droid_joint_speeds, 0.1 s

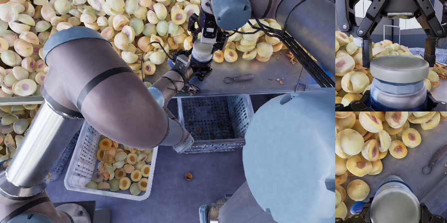R joints 91 -76 95 -111 -93 -136, 579 -173 187, 2 -3 -100, -67 -74 1, 78. L joints 36 -40 110 -240 -79 -181, 584 -178 130, 73 -66 -18, -67 -74 0, 83. Camera 75 -2 760, 40 -4 -92, -5 -100 3

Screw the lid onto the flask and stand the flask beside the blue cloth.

[0.00, 0.01, 0.01, -0.02, 0.00, 0.00, 0.57, 0.00, 0.00, 0.00, 0.00, 0.00, 0.00, 0.51]
